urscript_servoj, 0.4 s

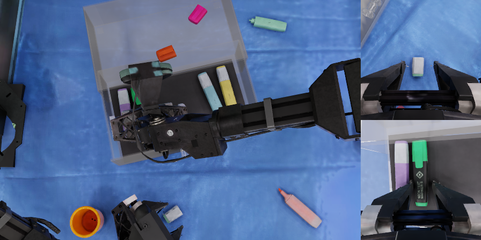R joints 4 45 -18 -29 54 99, 23 106 28, 38 26 -89, 24 -95 -18, 31. L joints -42 28 17 61 53 -120, -190 44 39, 42 -58 -70, -82 -58 -1, 47. Camera -166 1 782, 23 3 -97, 1 -100 -3
servoj([0.0765, 0.7885, -0.3180, -0.4998, 0.9446, 1.7252]) # right
rq_move(140) # right
servoj([-0.7411, 0.4859, 0.2880, 1.0658, 0.9310, -2.0924]) # left
rq_move(81) # left

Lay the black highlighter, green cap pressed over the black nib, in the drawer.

servoj([0.0780, 0.7773, -0.3087, -0.5061, 0.9441, 1.7305]) # right
rq_move(141) # right
rq_move(77) # left
